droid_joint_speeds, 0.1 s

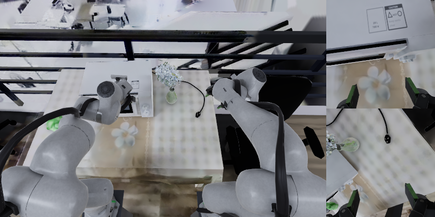R joints 3 -22 -8 -142 23 133 20, 482 -283 325, 27 32 -91, -54 -73 -41, 87. L joints 5 -24 -19 -151 -1 155 -15, 493 210 300, 46 2 -89, 4 -100 1, 88. Camera -140 -28 1201, 55 1 -84, 2 -100 0

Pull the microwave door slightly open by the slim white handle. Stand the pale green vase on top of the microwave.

[0.13, 0.41, -0.06, 0.23, 0.51, 0.03, 0.24, 0.00, 0.23, 0.32, -0.38, 0.06, 0.30, 0.29, -0.44, 0.46]
